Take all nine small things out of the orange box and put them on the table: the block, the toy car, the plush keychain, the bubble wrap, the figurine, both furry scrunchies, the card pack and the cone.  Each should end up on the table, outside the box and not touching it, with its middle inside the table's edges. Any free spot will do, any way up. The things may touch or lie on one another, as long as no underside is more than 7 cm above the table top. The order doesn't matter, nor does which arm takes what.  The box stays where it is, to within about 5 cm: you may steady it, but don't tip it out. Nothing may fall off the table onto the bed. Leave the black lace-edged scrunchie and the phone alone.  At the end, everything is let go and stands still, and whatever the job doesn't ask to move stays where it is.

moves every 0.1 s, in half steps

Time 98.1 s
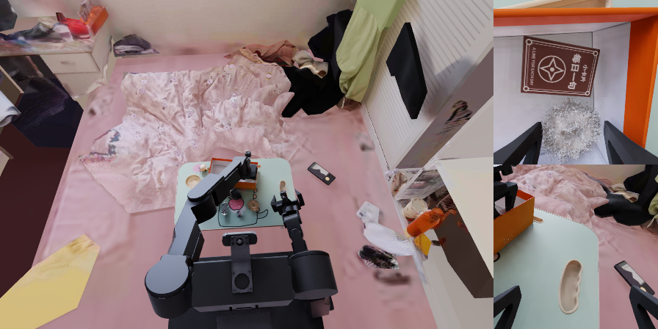C558 R541804401492534594594471519099e572801284 L501822430525597507596477484053e451745366

L490520493
L490516493
L490514495
L490514495
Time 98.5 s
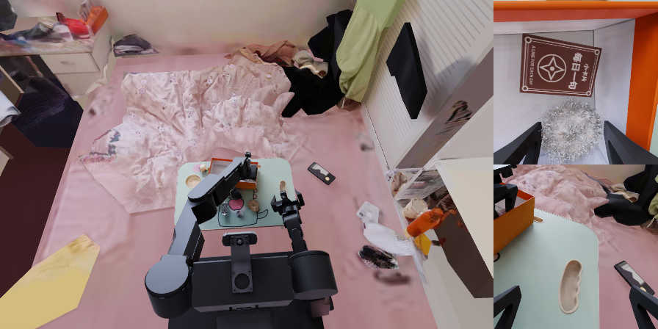C558 R541804401492534594594471519099e572801284 L501823430524597507596477484053e451745366

L490514495
L492512495
L494506500
hold
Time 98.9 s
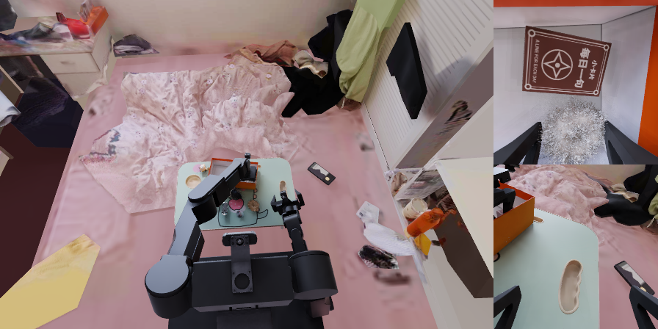C558 R541804401492534594594471519099e572801284 L500825429523597506596478484053e451745366

hold
hold
hold
L502498500500500500494
L500500500500500500494
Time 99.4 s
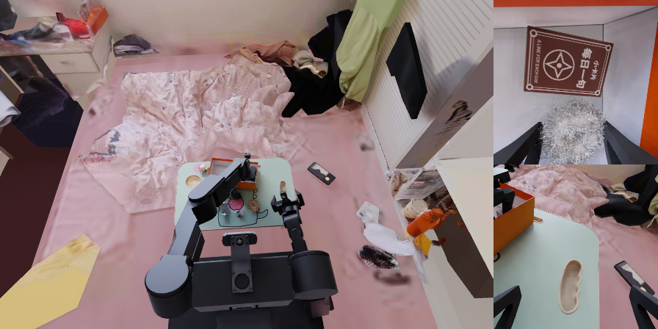C558 R541804401492534594594471519099e572801284 L499825429523597506596478484051e451745366

L500498500500500500488
L500500500500500500488
L500500500500500500488
L500500500500500500488
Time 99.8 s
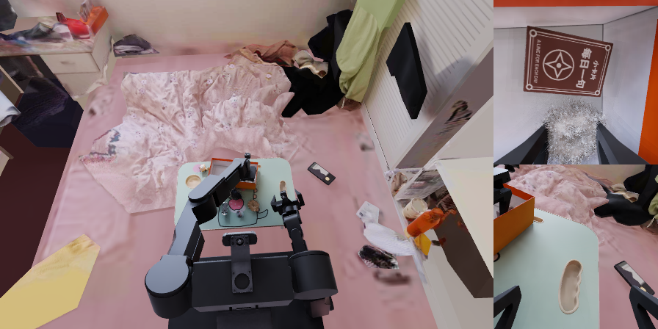C558 R541804401492534594594471519099e572801284 L500825429523597506596478484038e451745366

L500500500500500500494
L500500500500500500494
L498484504500500500494
L493470508500500500504
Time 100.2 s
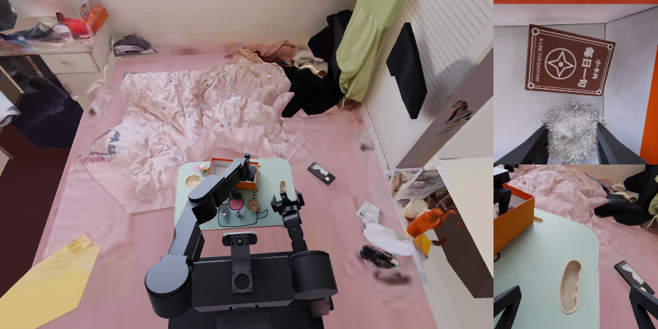C558 R541804401492534594594471519099e572801284 L500825429522597505597479485038e451745366

L491442515
L480420527
L471396540
L473392538
